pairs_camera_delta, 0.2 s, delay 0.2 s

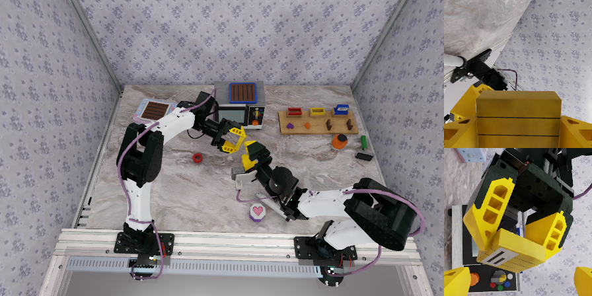R 82 11 842, -52 -71 48, 4 -58 -82, 74. L 61 -23 876, 91 42 0, 39 -84 -38, 50. Camera 906, -2 -53 -85

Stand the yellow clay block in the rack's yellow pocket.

R: position x=-5 y=-4 z=-5 rotation rx=+4.6 ry=+2.3 rz=-1.5 grip=+1 | L: position x=-8 y=-15 z=-8 rotation rx=-18.4 ry=-10.1 rz=-1.3 grip=-11
